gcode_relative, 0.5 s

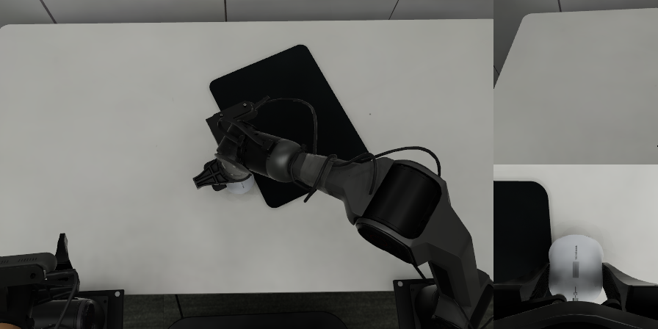R 267 36 56, 14 5 -99, -40 92 -1, 59. L 99 333 271, 86 12 -50, 7 -99 -11, 100. Camera -11 24 943, 31 -1 -95, -4 -100 0

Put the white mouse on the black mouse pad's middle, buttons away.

T1 G91 G1 X34.1 Y-33.1 Z7.4 A0.2 B-0.1 C-6.7 S52.8
